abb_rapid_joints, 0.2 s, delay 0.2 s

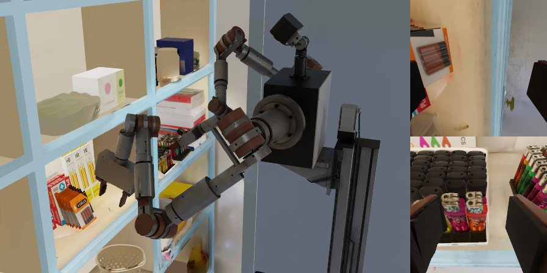R joints -144 -105 153 -103 72 80 133, 479 -89 111, 81 0 -59, 1 -100 1, 44. L joints 43 66 -70 -114 -39 130 45, 459 439 120, 31 -2 -95, -95 3 -31, 72. Camera -332 1594 830, 35 -87 -34, -93 -37 0
T_ROB_R: MoveAbsJ [-144.1,-105.2,152.8,-103.2,72.3,80.4,132.6], vmax, fine, tool0;
T_ROB_R: g_MoveTo 43.6;
T_ROB_L: MoveAbsJ [43.0,65.9,-70.5,-114.4,-39.4,130.0,45.0], vmax, fine, tool0;
T_ROB_L: g_MoveTo 71.8;

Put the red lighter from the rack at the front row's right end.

T_ROB_R: MoveAbsJ [-140.9,-108.1,158.5,-102.7,76.9,83.8,132.7], vmax, fine, tool0;
T_ROB_R: g_MoveTo 71.7;
